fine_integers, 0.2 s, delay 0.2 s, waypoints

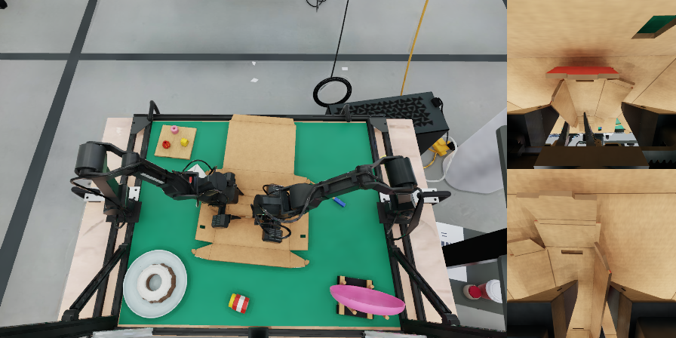R -26 -23 17, 4 38 -93, -100 9 0, 28. L 12 69 24, -5 -70 -72, 100 -9 1, 80. Camera -284 9 1012, 40 1 -91, 1 -100 -1
-2639,-2300,1733,-19041,20928,3716,2763,1197,6906,2433,18575,16871,-7428,7980

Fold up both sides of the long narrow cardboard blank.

-2703,-2446,1540,-19174,21034,3623,2783,1144,6744,1770,18660,16687,-7443,7949
